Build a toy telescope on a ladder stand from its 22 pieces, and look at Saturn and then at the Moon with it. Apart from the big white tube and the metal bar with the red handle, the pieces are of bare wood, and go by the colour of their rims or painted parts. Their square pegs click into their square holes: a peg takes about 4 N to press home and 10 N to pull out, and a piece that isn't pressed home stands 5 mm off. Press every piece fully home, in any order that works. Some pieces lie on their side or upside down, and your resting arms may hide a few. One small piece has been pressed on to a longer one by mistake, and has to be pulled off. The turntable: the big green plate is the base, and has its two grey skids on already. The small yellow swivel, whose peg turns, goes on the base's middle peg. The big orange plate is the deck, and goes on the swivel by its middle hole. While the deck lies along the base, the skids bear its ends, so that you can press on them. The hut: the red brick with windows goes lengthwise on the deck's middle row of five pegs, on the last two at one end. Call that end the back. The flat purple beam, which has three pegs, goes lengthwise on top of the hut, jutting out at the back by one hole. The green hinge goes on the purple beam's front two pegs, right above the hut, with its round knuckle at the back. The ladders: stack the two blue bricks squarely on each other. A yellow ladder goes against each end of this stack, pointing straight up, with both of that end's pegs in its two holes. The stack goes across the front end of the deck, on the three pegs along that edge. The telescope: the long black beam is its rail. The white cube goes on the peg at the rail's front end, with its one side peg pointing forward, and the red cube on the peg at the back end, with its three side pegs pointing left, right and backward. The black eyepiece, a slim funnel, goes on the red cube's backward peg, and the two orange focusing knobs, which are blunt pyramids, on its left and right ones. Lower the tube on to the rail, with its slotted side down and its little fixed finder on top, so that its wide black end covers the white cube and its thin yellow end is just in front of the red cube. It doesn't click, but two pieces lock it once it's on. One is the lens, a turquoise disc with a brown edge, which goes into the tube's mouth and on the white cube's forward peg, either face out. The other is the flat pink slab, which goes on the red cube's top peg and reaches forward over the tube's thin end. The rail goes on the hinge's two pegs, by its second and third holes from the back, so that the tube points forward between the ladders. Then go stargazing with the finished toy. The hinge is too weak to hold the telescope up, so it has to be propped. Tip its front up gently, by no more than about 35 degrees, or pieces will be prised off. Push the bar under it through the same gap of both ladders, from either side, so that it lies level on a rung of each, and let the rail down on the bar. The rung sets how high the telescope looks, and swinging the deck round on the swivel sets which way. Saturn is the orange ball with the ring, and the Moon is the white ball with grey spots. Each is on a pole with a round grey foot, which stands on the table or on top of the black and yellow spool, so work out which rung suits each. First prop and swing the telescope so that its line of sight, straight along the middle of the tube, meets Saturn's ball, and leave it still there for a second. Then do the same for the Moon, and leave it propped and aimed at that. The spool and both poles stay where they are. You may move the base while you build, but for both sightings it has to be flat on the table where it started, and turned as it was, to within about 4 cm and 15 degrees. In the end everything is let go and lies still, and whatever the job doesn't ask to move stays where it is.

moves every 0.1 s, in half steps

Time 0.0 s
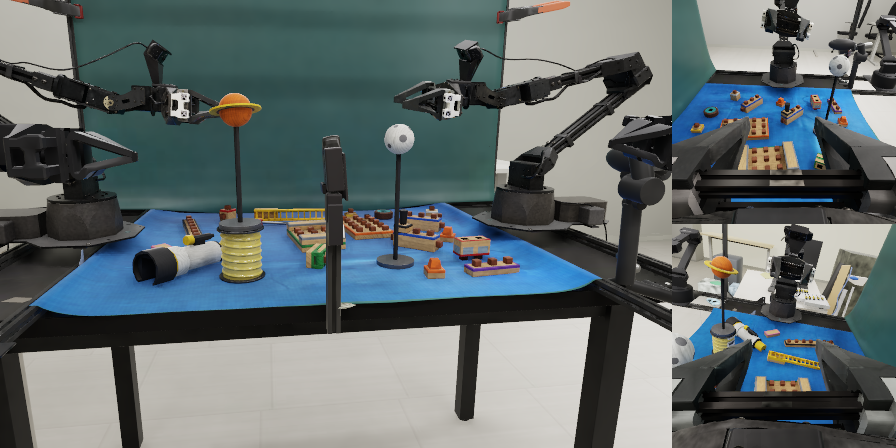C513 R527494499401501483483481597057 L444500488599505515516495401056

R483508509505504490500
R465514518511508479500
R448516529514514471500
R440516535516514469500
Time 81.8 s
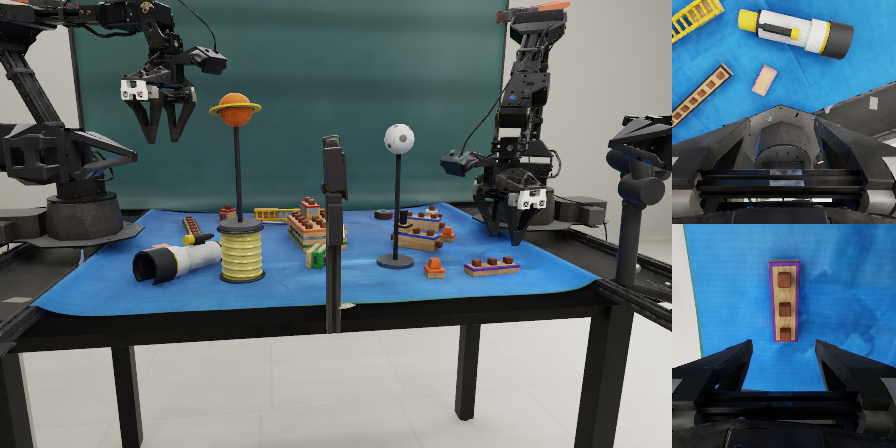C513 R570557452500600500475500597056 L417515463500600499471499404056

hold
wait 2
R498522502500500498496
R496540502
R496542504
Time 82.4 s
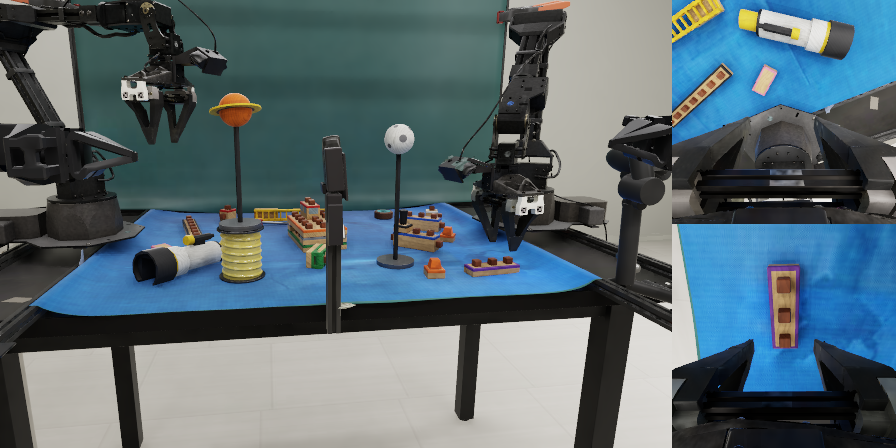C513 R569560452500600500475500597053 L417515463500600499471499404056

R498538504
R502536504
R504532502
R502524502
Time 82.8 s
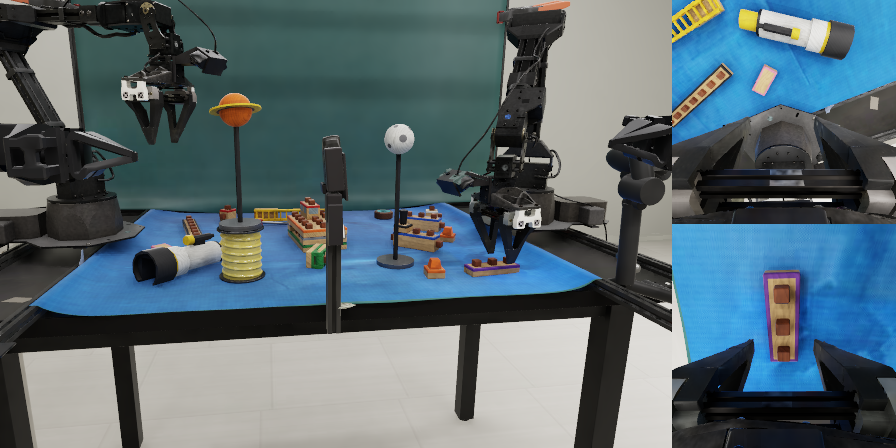C513 R569566452500600500475500597053 L417515463500600499471499404056

R502522502
R502522502
R504522504
R502522502
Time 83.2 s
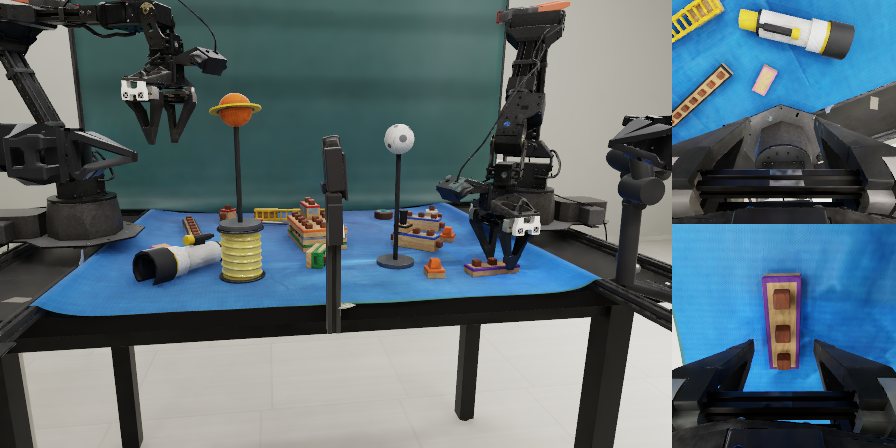C513 R569568452500600500475500597053 L417515463500600499471499404056

R504522502
R504516504
R504510504
R504506504
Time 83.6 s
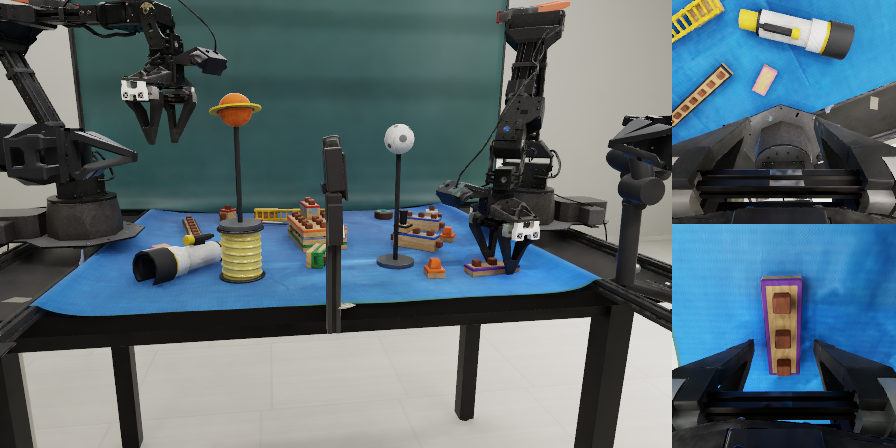C513 R569570452500600500475500597053 L417515463500600499471499404056

R504504504
R504504504
R504504504
R502504502
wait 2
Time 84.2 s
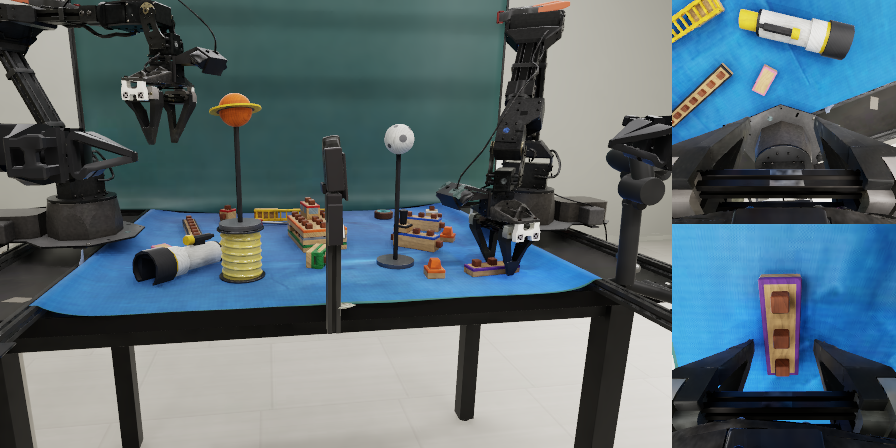C513 R569571452500600500475500597053 L417515463500600499471499404056

hold
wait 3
R500500500500498500467
R500500500500500500467
R500500500500500500481
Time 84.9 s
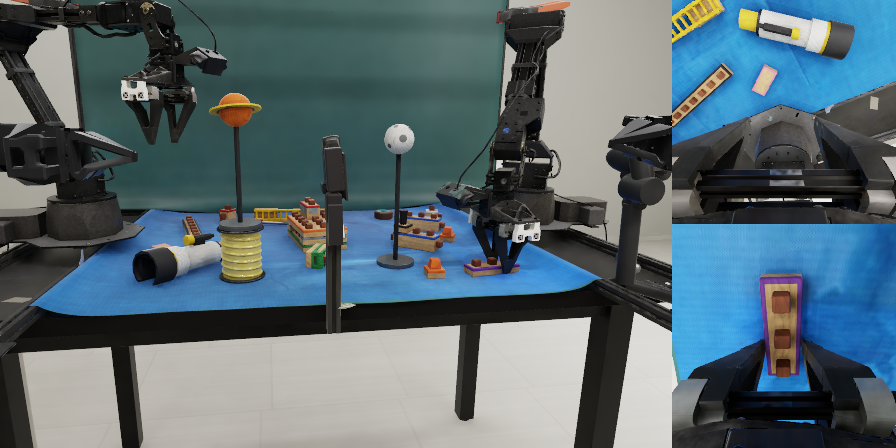C513 R569571452500600500474500597030 L417515463500600499471499404056

R500500502502500500490
R500500500500500500490
R500500500500500500490
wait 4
R500480500
R500460498
R498424492498502500490
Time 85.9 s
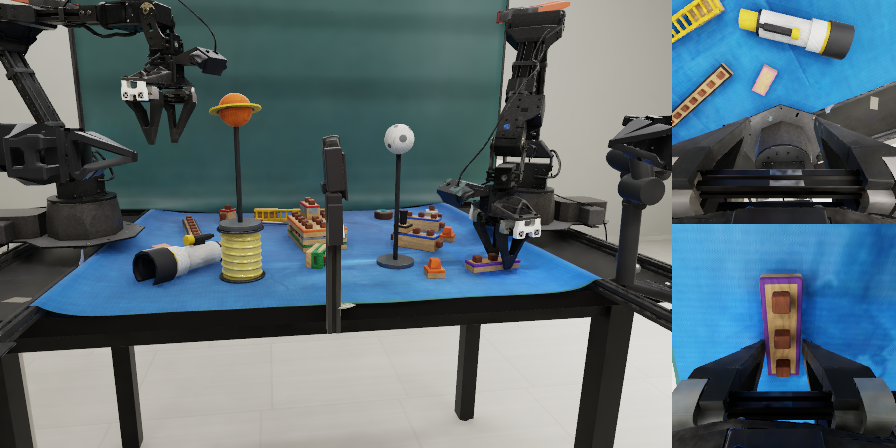C513 R570568453501600502474498597030 L417515463500600499471499404056

R495398482496506502490
R499376482496510504490
R505368484496512502490
R511364491496512502490
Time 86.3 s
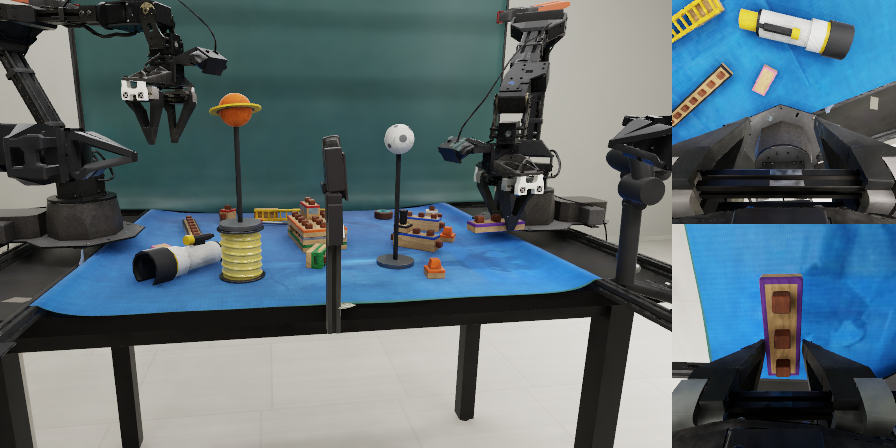C513 R570548452502600502481498598030 L417515463500600499471499404056

R518364497496510502490
R520362507496512502490
R521364515496512502490
R511364523496520502490
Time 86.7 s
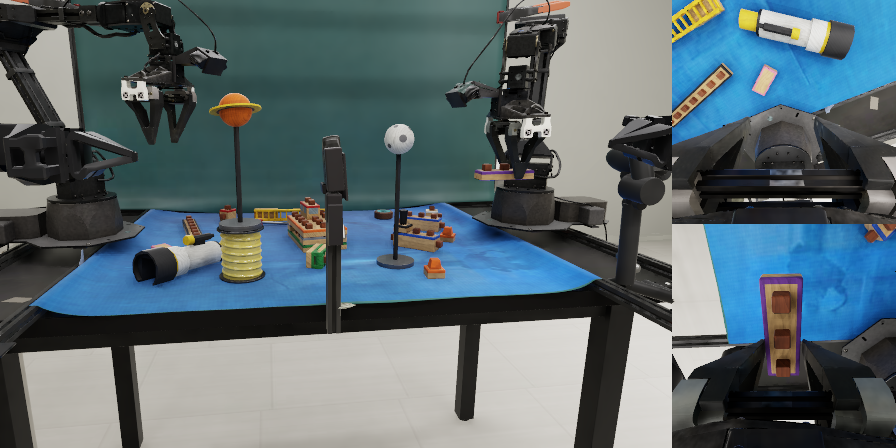C513 R573526455501600502491498600030 L417515463500600499471499404056

R504366528496524502490
R486376531498534502490
R470386532498540502490
R454406531498544504490
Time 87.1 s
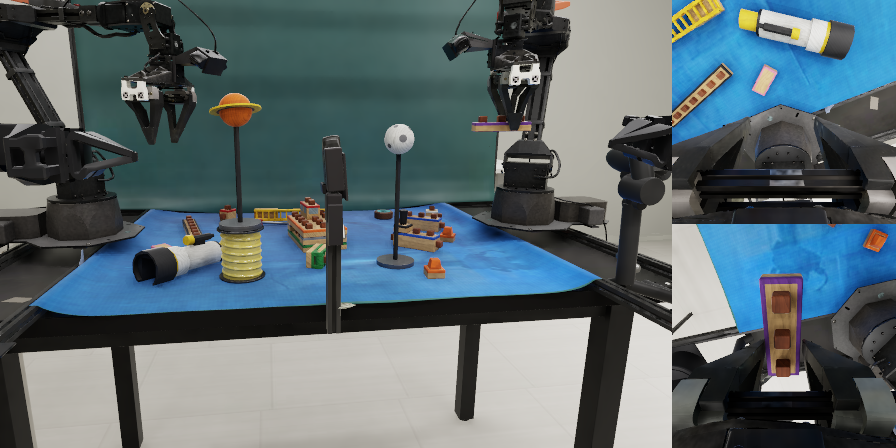C513 R570506461502600502511498599030 L417515463500600499471499404056

R446420527496544504490
R439436525496546504490
R431446522498546502490
R427460522500544500490
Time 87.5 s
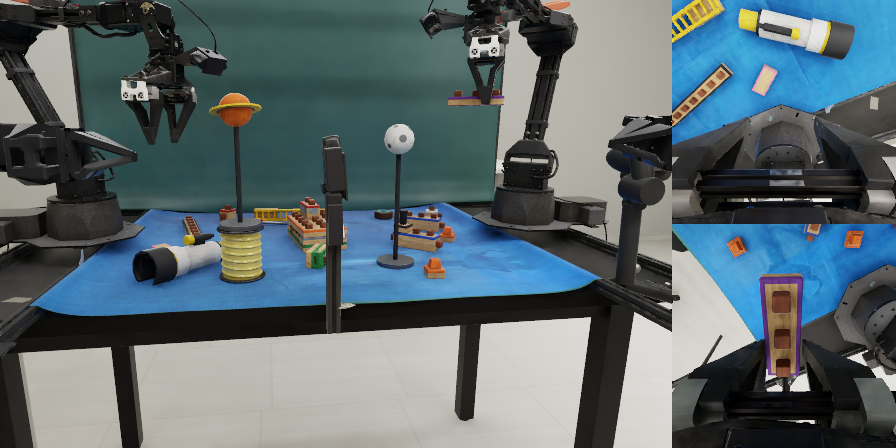C513 R560496466501600500539499592030 L417515463500600499471499404056

R423466524500542502490
R447476515498528502490
R445480515498526502490
R437482519498530502490
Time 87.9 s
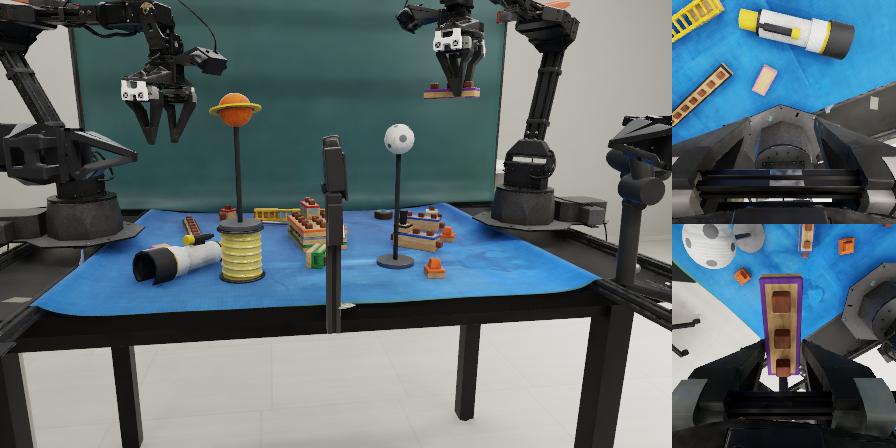C513 R549493470502600500556499583031 L417515463500600499471499404056

R441484519498528502490
R437490524498528504490
R432492526498530502490
R428494526498530502490
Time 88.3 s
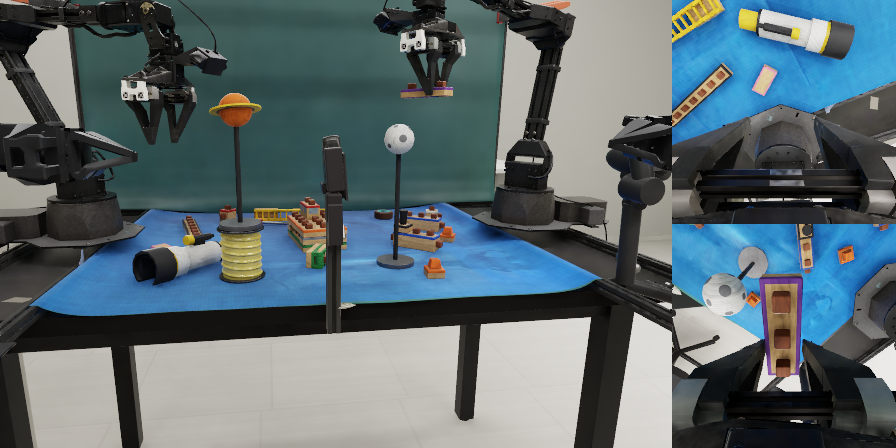C513 R538493475502600500570498571031 L417515463500600499471499404056

R426498530500528504490
R426504530500526504490
R424508534498526504490
R447502523498518504490
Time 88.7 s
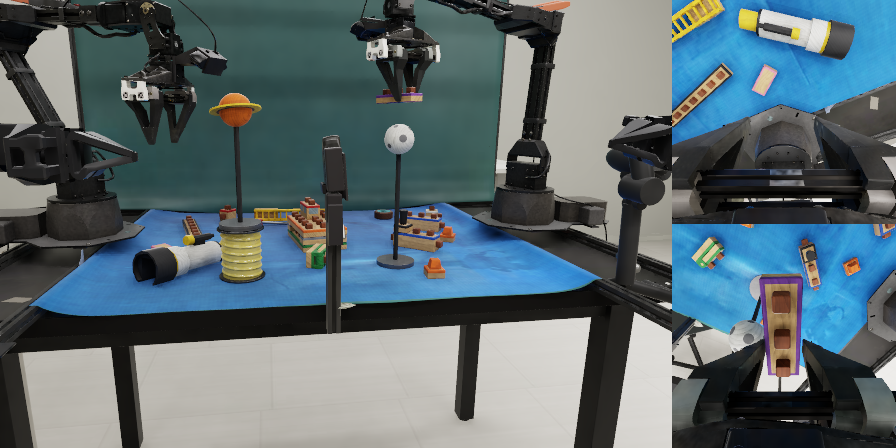C513 R526496481503600500580498559031 L417515463500600499471499404056

R449506523498516504490
R443512525498516504490
R430518530500518504490
R451508525500514504490
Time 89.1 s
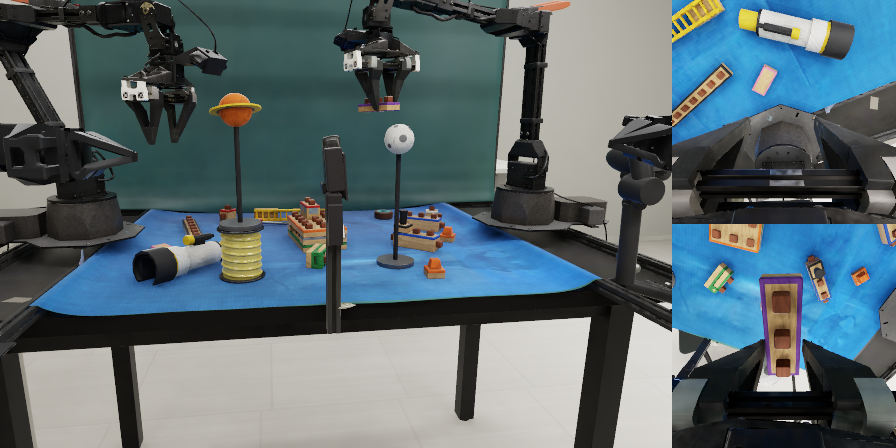C513 R517500486503600500586497552031 L417515463500600499471499404056

R453514523500510504490
R446520527500510506490
R436528532500512506490
R455514525498508506490
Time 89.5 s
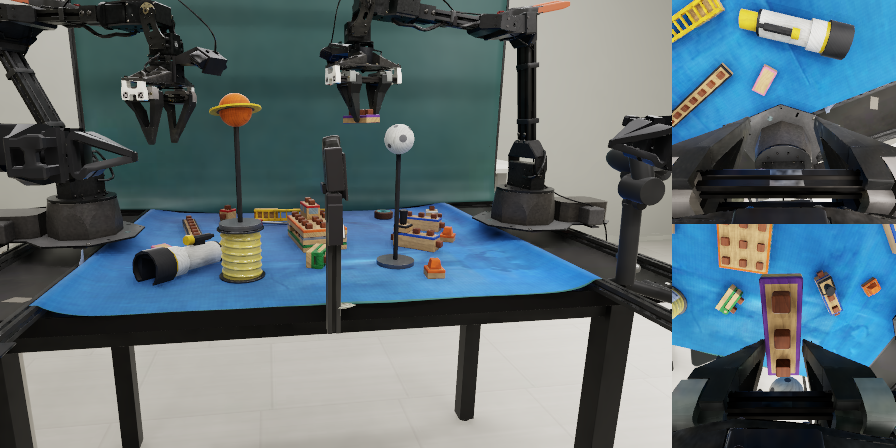C513 R508506490503600500589497545031 L417515463500600499471499404056

R457516526500506506490
R451524525500506506490
R442534529500506506490
R458520526500506504490
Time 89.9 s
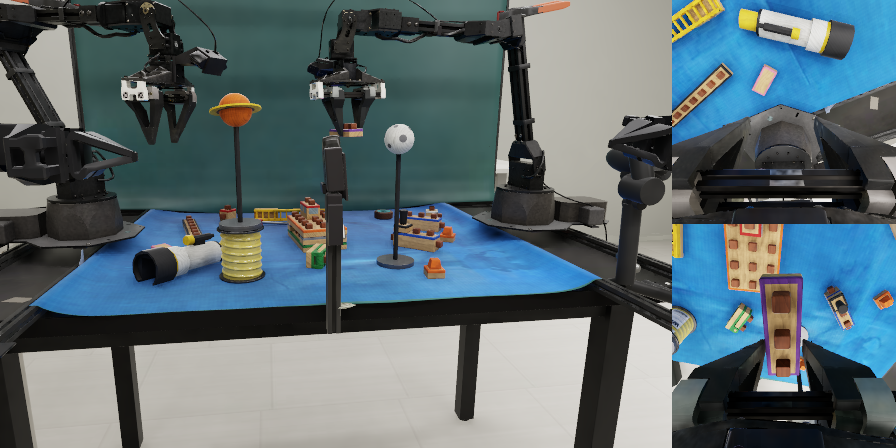C513 R501513495503600500591497542031 L417515463500600499471499404056

R461520524500504504490
R454526527500504506490
R448538535500506506490
R462520526500504506490
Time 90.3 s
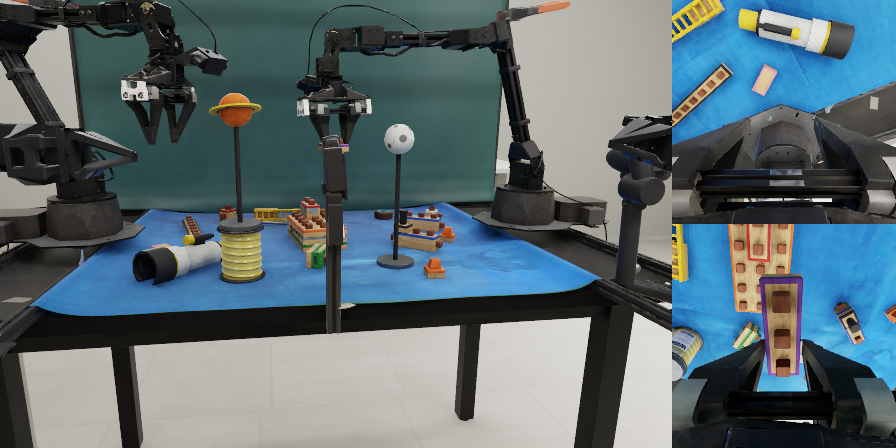C513 R494521500504600500592497538031 L417515463500600499471499404056

R464522528500504508490
R460528530500504508490
R454540535500506506490
R466524528500504504490
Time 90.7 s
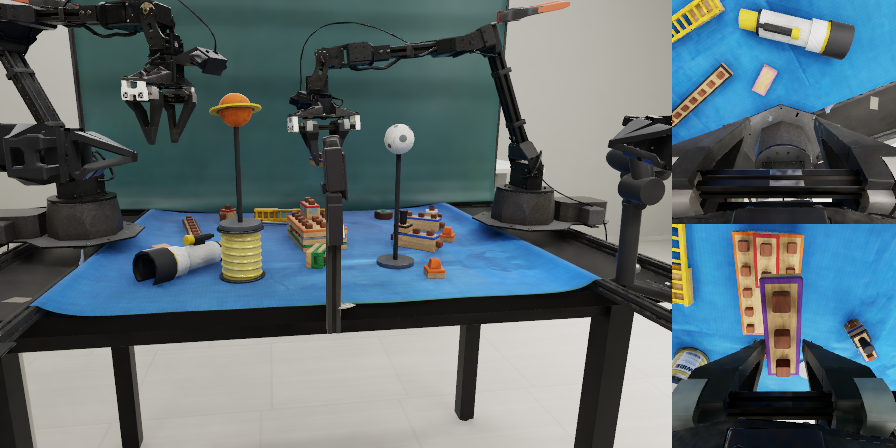C513 R488529505504600499593497535031 L417515463500600499471499404056

R468522530500504506490
R466526530500502508490
R464532530500502508490
R470524528500504506490
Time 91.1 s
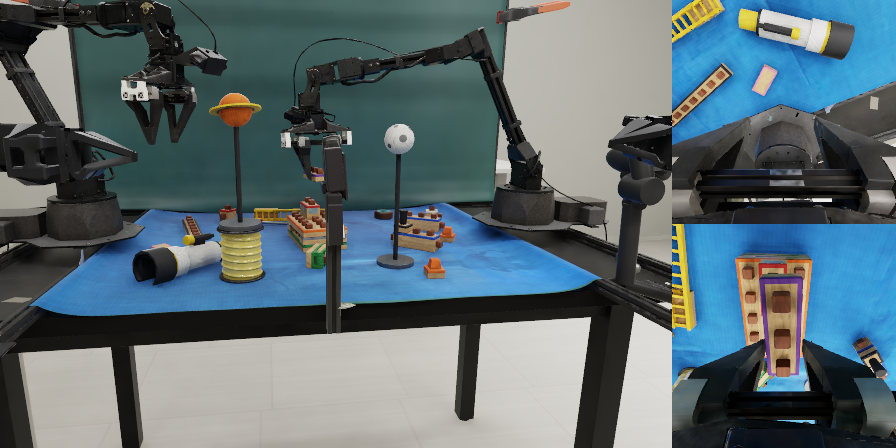C513 R484538511504600499594497533031 L417515463500600499471499404056

R477518523500504506490
R479510515500502506490
R481506513500500506490
R485504509500500506490
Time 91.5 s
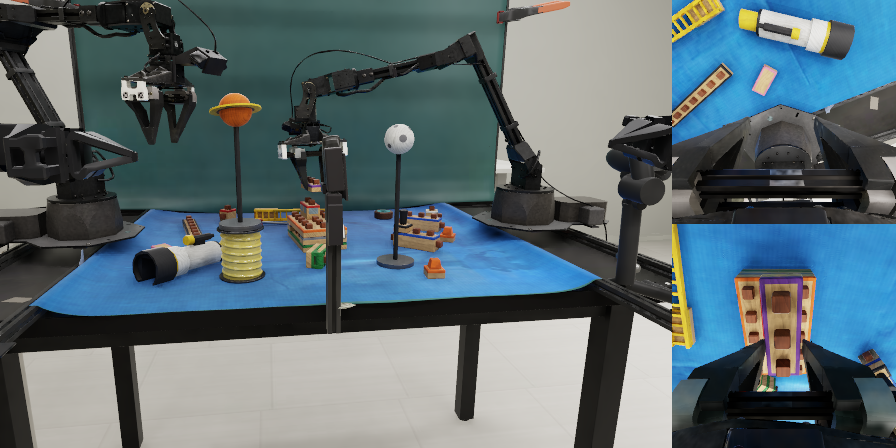C513 R482543514504600499595497532031 L417515463500600499471499404056

R483498509500500508490
R486496507500500506490
R490498507
R490496505
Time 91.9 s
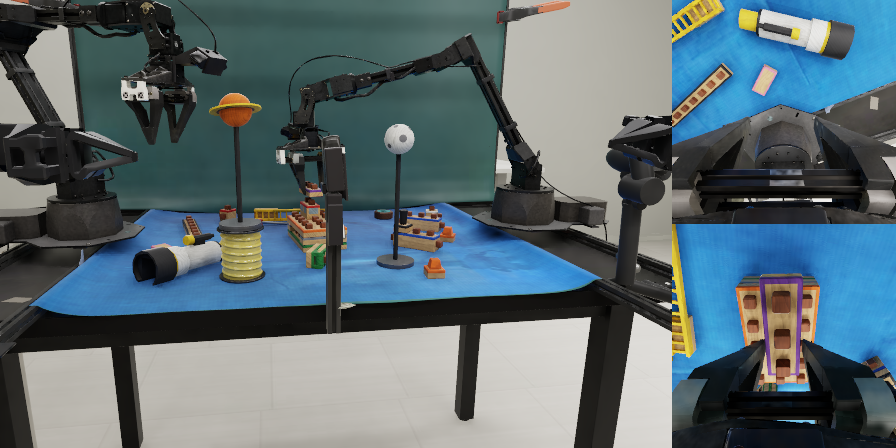C513 R481546515504600499595497531031 L417515463500600499471499404056

R488494505502500506490
R490490505502500506490
R492486504500500506490
R494484502
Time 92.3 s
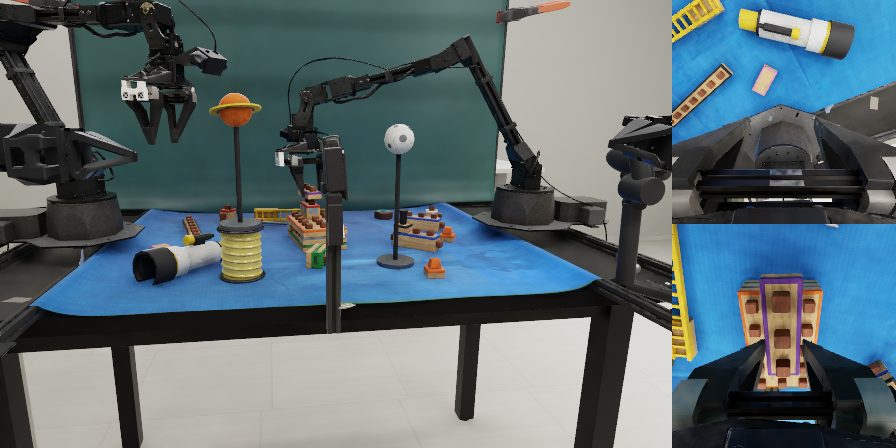C513 R480547515503600499595498531031 L417515463500600499471499404056

R494482502
R494484500
R494484502
R496484500
R494484500
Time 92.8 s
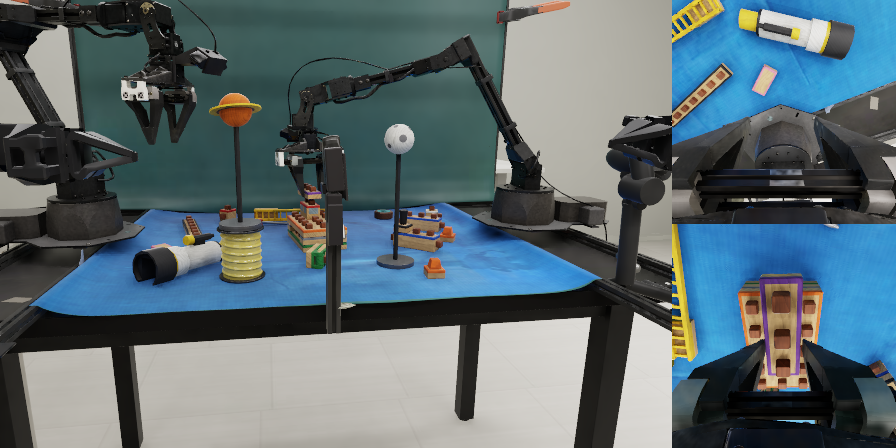C513 R480547516503600499595498531031 L417515463500600499471499404056

R496486500
R496486500
R496486502
R496490500
R498494502
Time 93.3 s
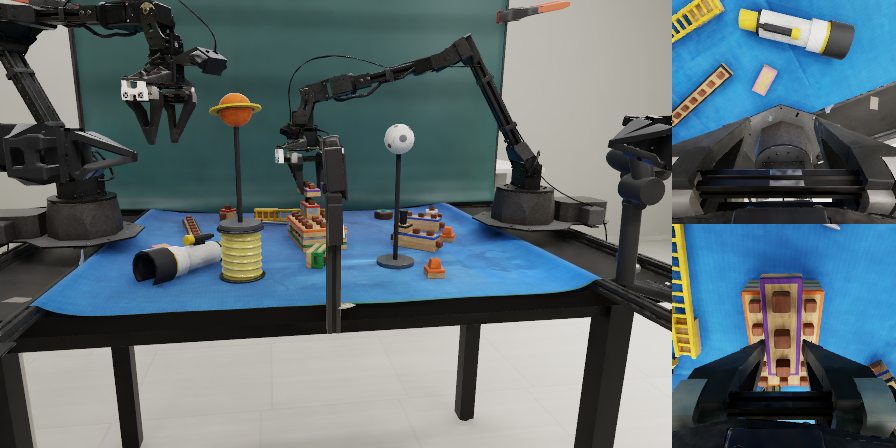C513 R480546516501600499595499531031 L417515463500600499471499404056

hold
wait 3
R502506500502502500490
R502512500504502502490
R504514502
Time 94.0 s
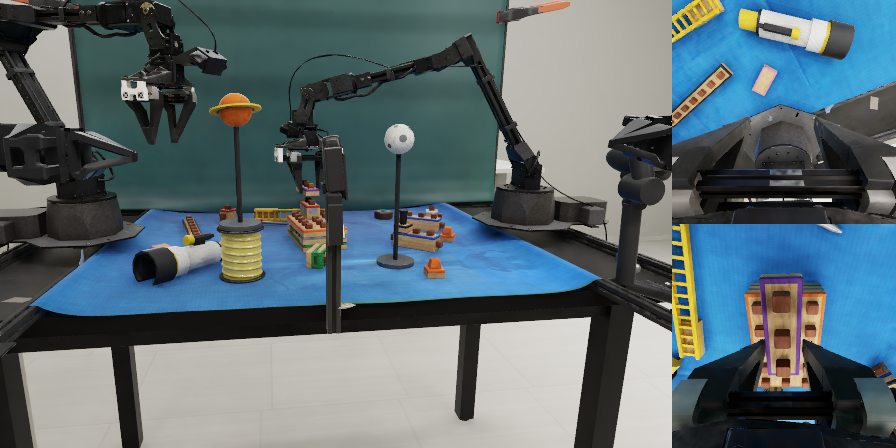C513 R479546516499600500595501531031 L417515463500600499471499404056

R506516498
R506516498
R506516498
R508518498
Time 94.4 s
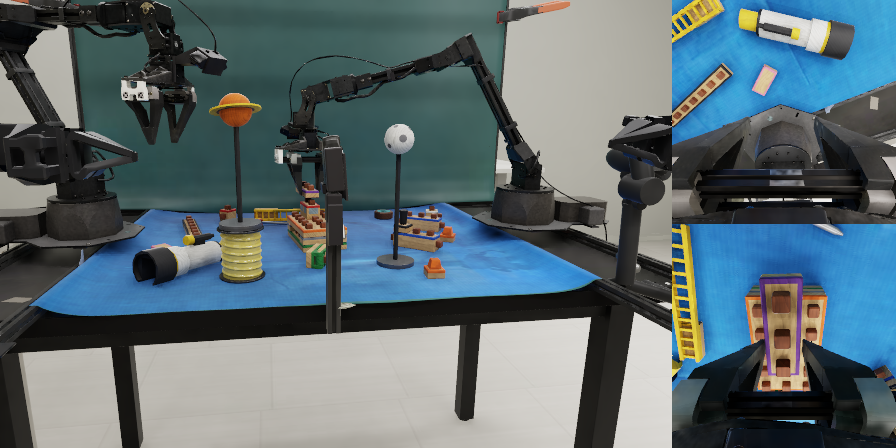C513 R479547516498600500595501531031 L417515463500600499471499404056

R508518498
R508518496
R508516496
R508514496
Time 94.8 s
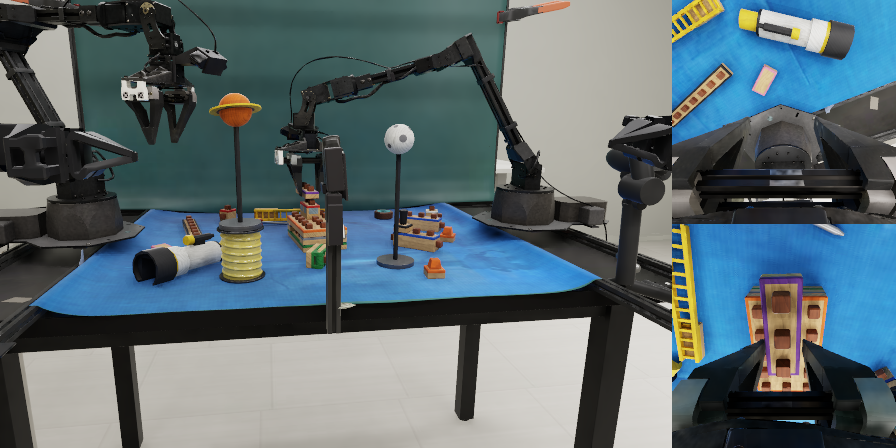C513 R479547516498600500595501531031 L417515463500600499471499404056

R508514496
R504510498
R502508498
R502508496
R504508498
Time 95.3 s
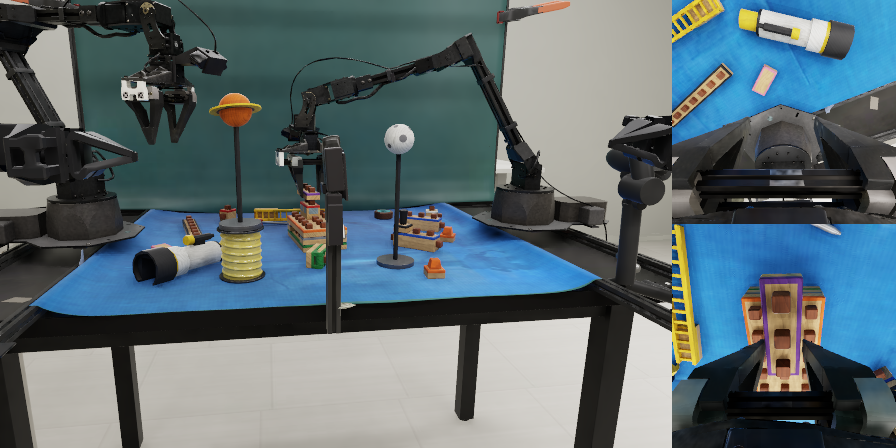C513 R480548517499600501595501530031 L417515463500600499471499404056

R502508498
R500504498
R500506496
R500504496
R500504498
R500504498
R500504498
R500504498
hold
R500504498
hold
R500504498
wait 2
R498496494
R496490492
R496490492
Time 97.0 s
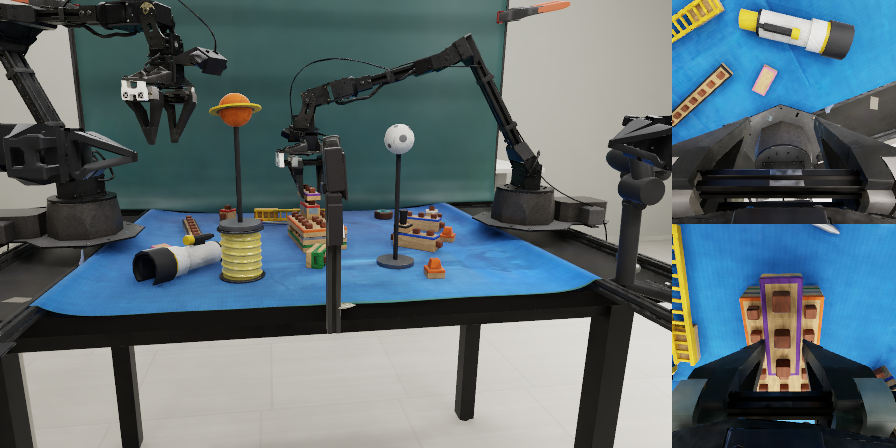C513 R480548516500600501595499530031 L417515463500600499471499404056

R496492494
R496494496
R496498498
R496498500
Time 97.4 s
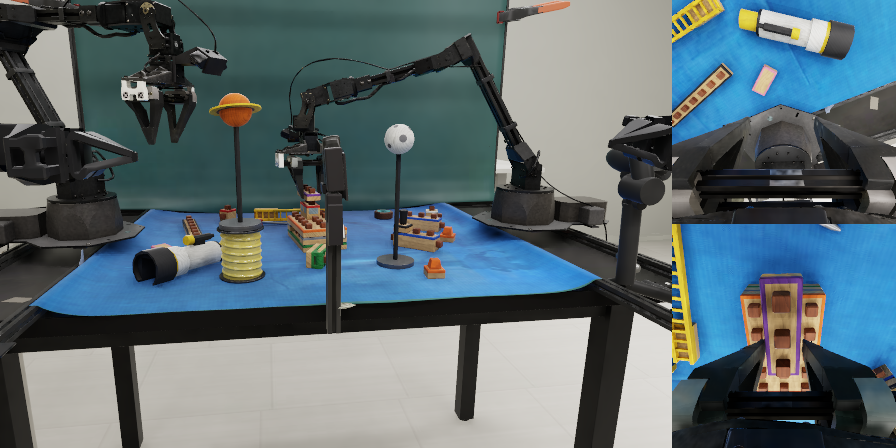C513 R480549516500600501595499530031 L417515463500600499471499404056

R498502500
R498500498
R500500500
hold
